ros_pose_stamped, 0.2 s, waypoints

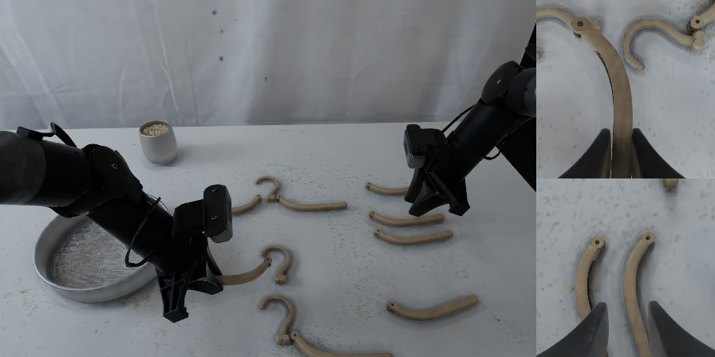R 443 -272 59, 3 34 -94, 100 -8 0, 29. L 298 57 57, 6 -46 -88, -100 -9 -2, 12. Camera 2 -16 485, 77 -1 -64, -2 -100 -1
right_pose: {position: {x: 0.4426, y: -0.2717, z: 0.0592}, orientation: {x: -0.725, y: -0.666, z: -0.128, w: 0.119}}
right_gripper: {position: 0.0289}
left_pose: {position: {x: 0.2980, y: 0.0572, z: 0.0569}, orientation: {x: 0.715, y: -0.657, z: 0.183, w: 0.155}}
left_gripper: {position: 0.0116}

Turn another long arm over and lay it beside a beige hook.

right_pose: {position: {x: 0.4435, y: -0.2734, z: 0.0553}, orientation: {x: -0.720, y: -0.673, z: -0.124, w: 0.114}}
right_gripper: {position: 0.0301}
left_pose: {position: {x: 0.2936, y: 0.0585, z: 0.0520}, orientation: {x: 0.723, y: -0.650, z: 0.172, w: 0.159}}
left_gripper: {position: 0.0000}
